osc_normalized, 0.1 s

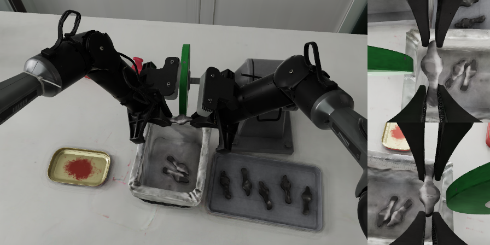R 368 -28 147, 7 68 -73, 99 0 11, 6. L 368 39 142, 7 -49 -87, -100 -1 -7, 11. Camera 1 -38 724, 53 6 -85, 10 -99 0

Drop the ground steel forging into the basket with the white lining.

[0.000, 0.000, 0.000, 0.000, 0.000, 0.000, 1.00, 0.000, 0.000, 0.000, 0.000, 0.000, 0.000, 1.00]
